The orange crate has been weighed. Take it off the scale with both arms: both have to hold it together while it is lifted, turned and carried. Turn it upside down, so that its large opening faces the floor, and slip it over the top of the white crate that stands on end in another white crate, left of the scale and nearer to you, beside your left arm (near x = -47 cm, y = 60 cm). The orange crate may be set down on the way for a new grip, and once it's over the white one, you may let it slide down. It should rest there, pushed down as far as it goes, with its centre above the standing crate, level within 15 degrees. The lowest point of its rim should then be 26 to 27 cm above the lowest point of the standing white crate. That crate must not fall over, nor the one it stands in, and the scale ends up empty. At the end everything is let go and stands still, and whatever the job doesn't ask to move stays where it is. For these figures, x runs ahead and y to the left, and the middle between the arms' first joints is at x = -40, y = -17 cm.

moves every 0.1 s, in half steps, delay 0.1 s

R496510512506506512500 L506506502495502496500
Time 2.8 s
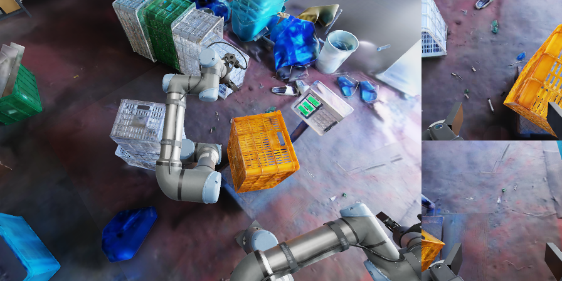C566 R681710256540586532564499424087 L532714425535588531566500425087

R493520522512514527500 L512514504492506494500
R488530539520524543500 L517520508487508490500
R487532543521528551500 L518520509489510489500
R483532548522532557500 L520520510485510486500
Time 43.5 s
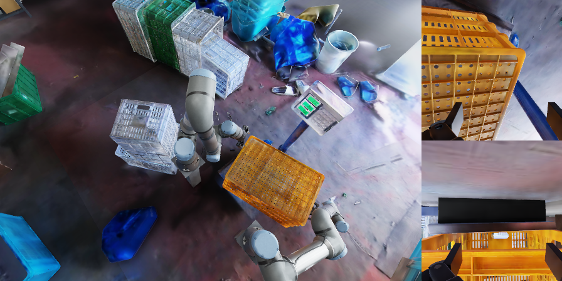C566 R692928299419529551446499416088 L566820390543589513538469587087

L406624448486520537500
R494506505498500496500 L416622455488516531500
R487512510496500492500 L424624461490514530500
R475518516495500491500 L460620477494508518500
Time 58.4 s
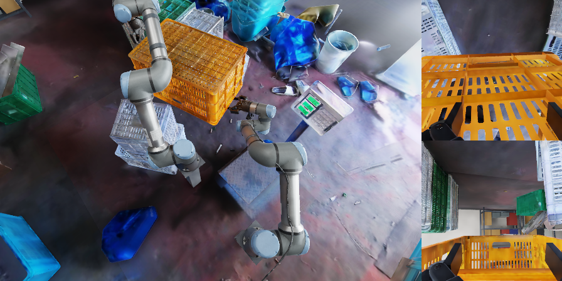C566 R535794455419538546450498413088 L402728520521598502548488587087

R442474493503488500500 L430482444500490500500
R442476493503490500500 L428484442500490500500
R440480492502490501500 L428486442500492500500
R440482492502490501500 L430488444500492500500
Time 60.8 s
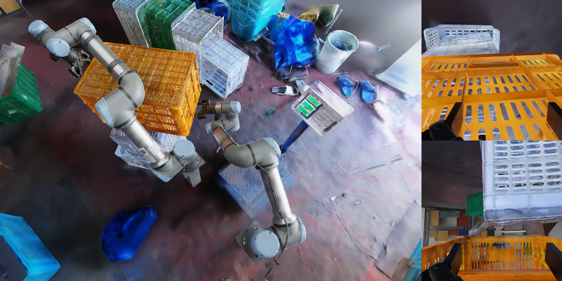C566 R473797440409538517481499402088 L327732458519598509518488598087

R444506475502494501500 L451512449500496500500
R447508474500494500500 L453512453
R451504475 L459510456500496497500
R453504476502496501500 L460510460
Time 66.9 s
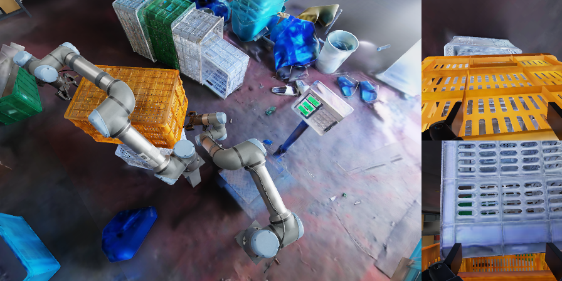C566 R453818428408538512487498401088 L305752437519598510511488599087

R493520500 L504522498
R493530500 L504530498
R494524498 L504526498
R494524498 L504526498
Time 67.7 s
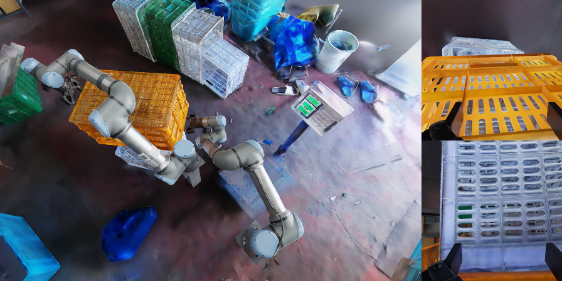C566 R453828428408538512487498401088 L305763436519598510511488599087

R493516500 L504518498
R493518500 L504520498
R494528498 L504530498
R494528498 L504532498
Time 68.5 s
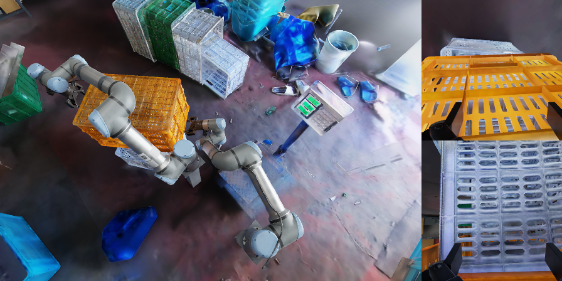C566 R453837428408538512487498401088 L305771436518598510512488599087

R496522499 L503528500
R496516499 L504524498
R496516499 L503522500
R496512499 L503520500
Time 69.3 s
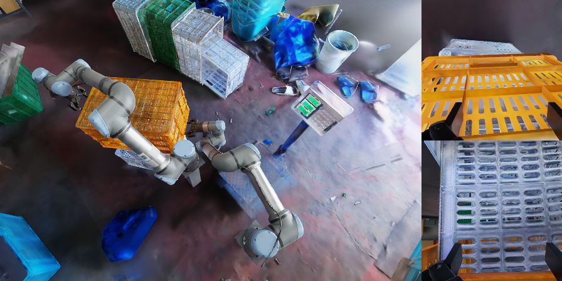C566 R453844428408538512487498401088 L305778436518598510512488599087

R496504499 L503512500
R496504499 L503514500
R496504499 L504512498
R496506499 L504512498
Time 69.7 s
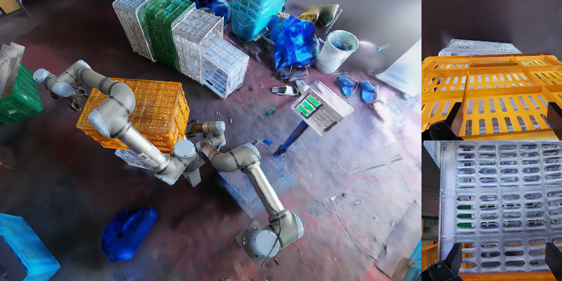C566 R453846428408538512487498401088 L305779436518598510512488599087

R496504499 L504512498
R496502499 L503510500
R496500499 L503510500
R496500499 L503510500
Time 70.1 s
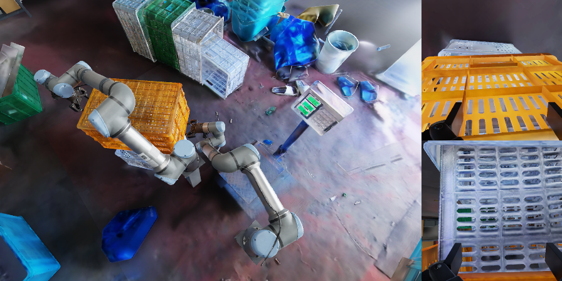C566 R453847428408538512487498401088 L305781436518598510512488599087

R496502499 L503510500
R496502499 L504510498
R496500499 L504508498
R496500499 L504508498
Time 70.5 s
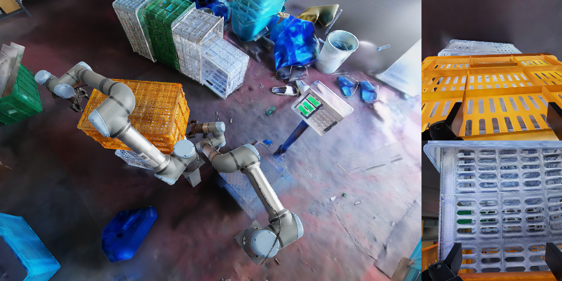C566 R453848428408538512487498401088 L305782436518598510512488599087

R496498499 L503506500
R496500499 L503508500
R496500499 L503508500
R496502499 L504510498
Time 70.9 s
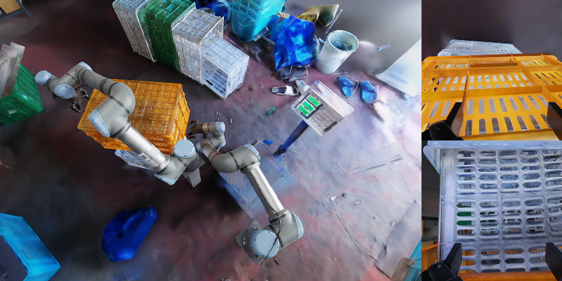C566 R453849428408538512487498401088 L305782436518598510512488599087

R496502499 L504510498
R496500499 L504508498
R496496499 L503504500
R496496499 L503504500
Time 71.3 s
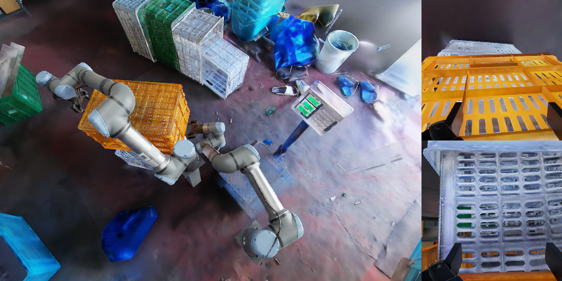C566 R453850428408538512487498401088 L305783436518598510512488599087

R496496499 L503504500
R496496499 L504504498
R496494499 L504504498
R496494499 L504504498
R496494499 L504502498
R496494499 L504502498
R496494499 L504502498
R496494499 L504502498
R496494499 L504502498
R496494499 L504502498
R496494499 L504502498
R496496499 L504504498
R496498499 L504506498
R496504499 L504512498
R496510499 L504518498
R496518499 L504528498
R496524499 L504534498
R496520499 L503530500
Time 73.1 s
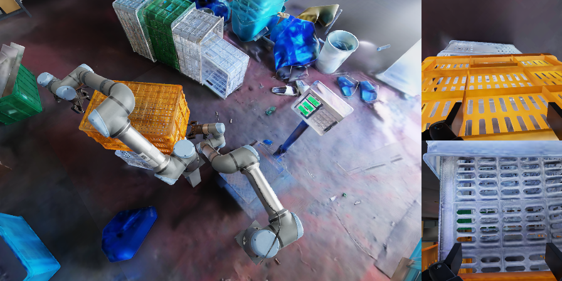C566 R453853428408538512487498401088 L305787436518598510512487599087

R496522499 L504530498
R496522499 L503532500
R496530499 L504538498
R496528499 L504538498
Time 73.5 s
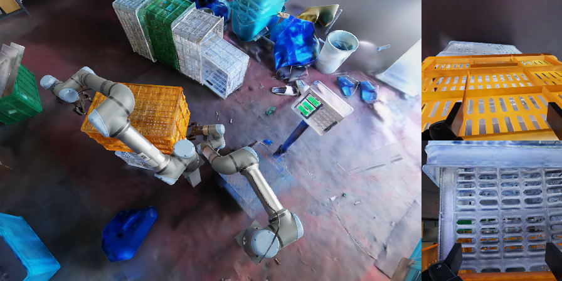C566 R453858428408538512487499401088 L305792436518598510512488599087

R494520498 L504526498
R494520498 L504528498
R496522499 L504530498
R496530499 L504538498
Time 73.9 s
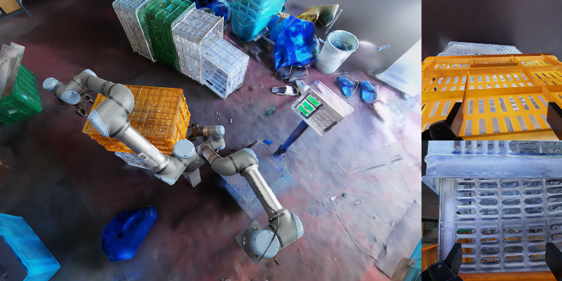C566 R453863428408538512487498401088 L305797436518598510512487599087

R496528499 L504536498
R496526499 L504536498
R496518499 L504526498
R494516498 L504524498
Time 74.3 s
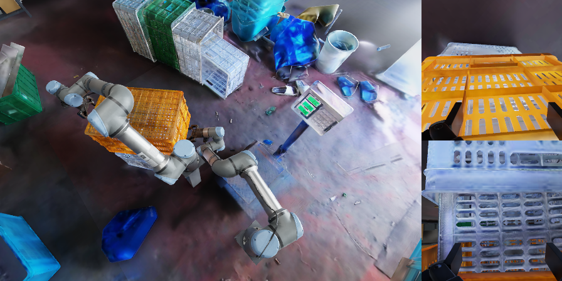C566 R453868428408538512487498401088 L305802436518598510512488599087

R494514498 L504524498
R494518498 L504526498
R496516499 L504524498
R496514499 L504522498
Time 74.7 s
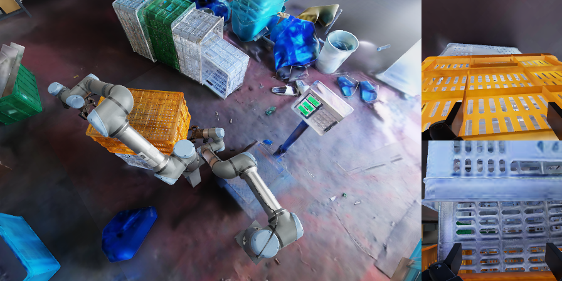C566 R453872428408538512487498401088 L305805436518598510512488599087

R496510499 L504520498
R496510499 L504518498
R496508499 L504518498
R496508499 L504518498
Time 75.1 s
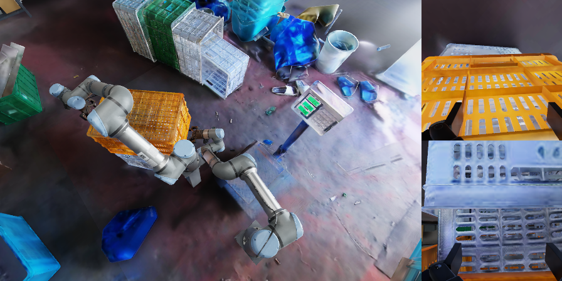C566 R453874428408538512487498401088 L305808436518598510512488599087

R496504499 L504514498
R496502499 L504512498
R496502499 L504512498
R496504499 L504512498
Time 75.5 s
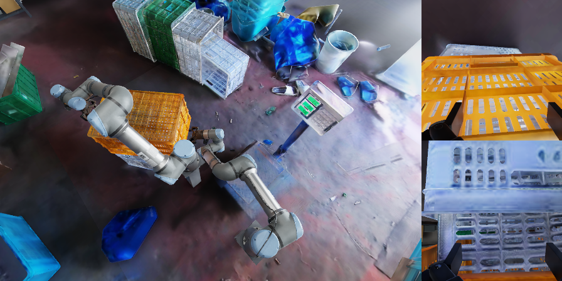C566 R453876428408538512487498401088 L305809436518598510512487599087

R496504499 L504512498
R496502499 L504512498
R496502499 L504512498
R496502499 L504510498
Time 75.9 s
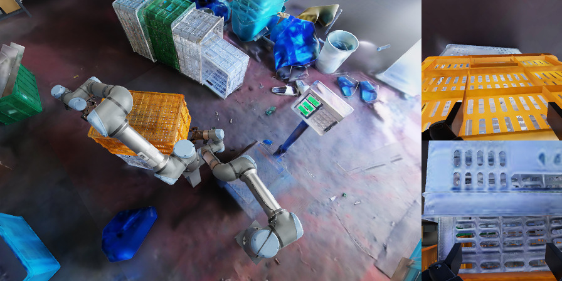C566 R453877428408538512487498401088 L305811436518598510512487599087

R496502499 L504510498
R496500499 L504510498
R496500499 L504510498
R496502499 L504510498
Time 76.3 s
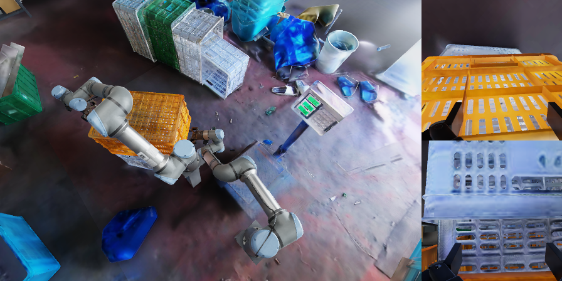C566 R453878428408538512487498401088 L305811436518598510512487599087

R496502499 L504512498
R495502496 L504512498
R495500496 L504510498
R496500499 L505508496
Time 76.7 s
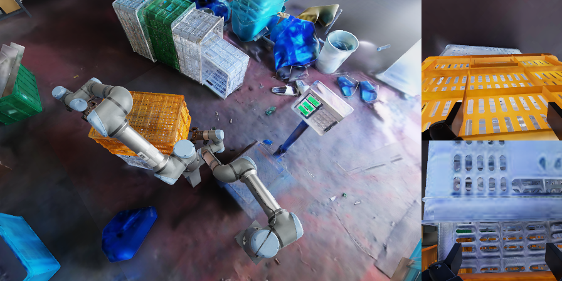C566 R453879428408538512487498401088 L305813436518598510512488599087

R496498499 L504506498
R496498499 L504506498
R496494499 L504504498
R494492501 L503504500
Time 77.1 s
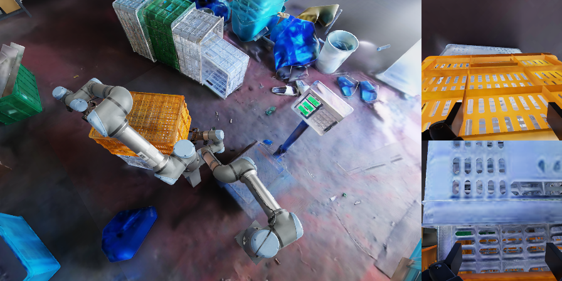C566 R453880428408538512487498401088 L305813436518598510512488599087

R496492499 L504504498
R496492499 L504504498
R496494499 L504504498
R493490502 L503502500
R493490502 L503502500
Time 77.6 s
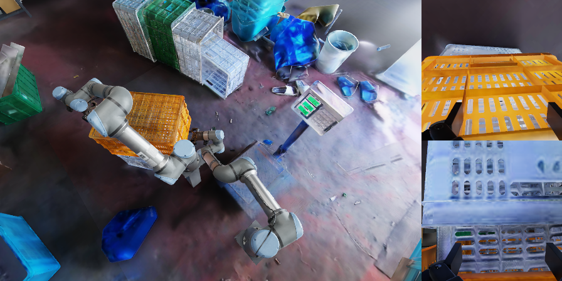C566 R453880428408538512487498401088 L305813436518598510512487599087

R496494499 L504504498
R496494499 L505504496
R496494499 L505504496
R494492501 L504504498
R494492501 L504502498
R494492501 L504502498
R496492499 L504502498
R496492499 L504502498
R496498499 L504508498
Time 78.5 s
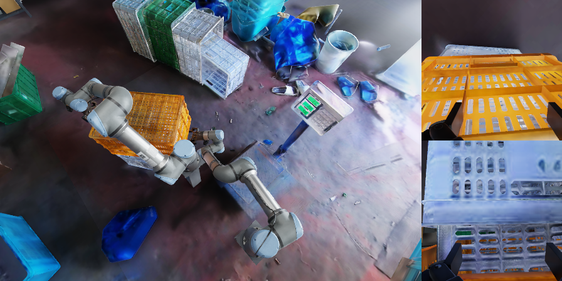C566 R453880428408538511487498401088 L305813436519598510512488599087

R495500504 L503512500
R495504504 L503516500
R496508499 L505520496
R496506499 L501518498
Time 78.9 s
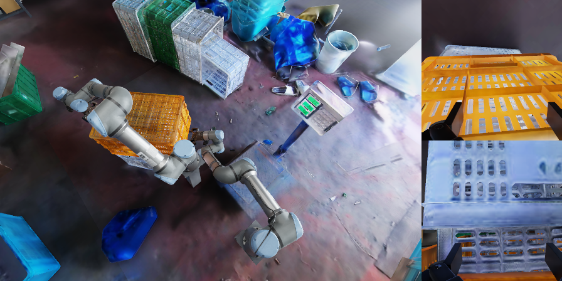C566 R452881428408538512487498401088 L305815436518598510512487599087

R496506499 L498516499
R496506499 L490512500
R497504498 L482506501
R500504497 L474498500
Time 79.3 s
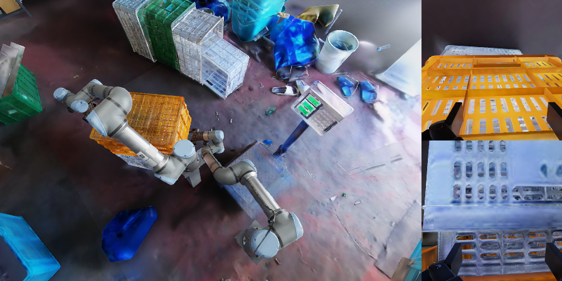C566 R452882428408538512487499401088 L303817437519598510512488599087

R502504497 L472492501
R502504497 L480494500
R505504496 L483488499
R510500497 L488482499
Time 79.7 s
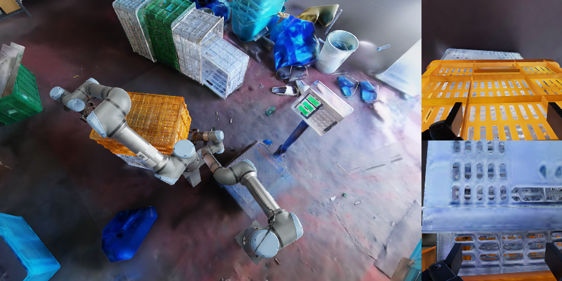C566 R452883428408538511487499401087 L299815437519598510512488599087

R511500499 L483474499
R508492503 L488484499
R508494503 L491482498
R510494500 L495478496
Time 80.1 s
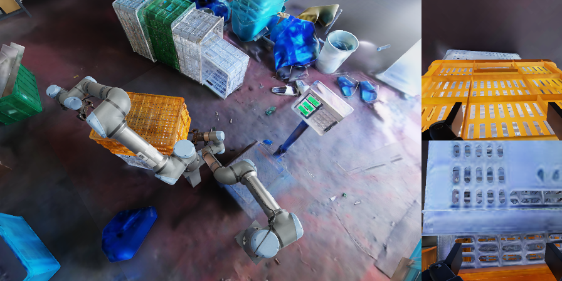C566 R454884427408538511487498401087 L297811438519598510512488599087

R513494500 L494468498
R513494500 L491464498
R509496502 L493468500
R510498500 L494468498
